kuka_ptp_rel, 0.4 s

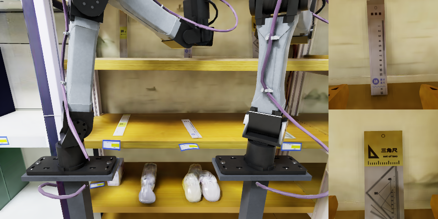R joints -40 78 53 34 -39 6, 383 -415 370, 99 -1 12, -1 -100 -1, 92. L joints -60 101 73 36 -58 9, 362 -111 351, 100 -3 7, -3 -100 -4, 70. Camera -413 2 293, 96 0 -29, 0 -100 0

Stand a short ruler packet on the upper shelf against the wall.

R: GRIP(93.0)
L: PTP_REL {A1 -0.27, A2 -0.62, A3 -0.25, A4 -0.82, A5 -0.05, A6 -0.53}
L: GRIP(69.5)
